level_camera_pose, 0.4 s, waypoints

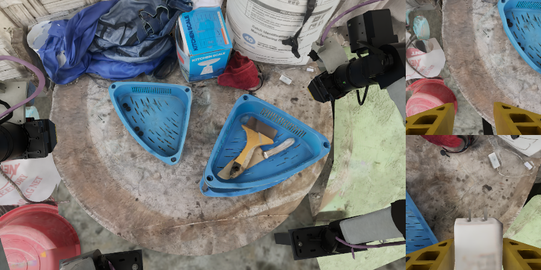R 333 600 345, -8 94 33, 83 -12 54, 37. L -282 530 179, -5 90 43, 100 1 10, 33. Camera 832, 6 94 33, 100 -7 0
R583650336492594533583488554037 L429633295495590543600501510033

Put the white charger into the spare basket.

R543639326474589538560484578000
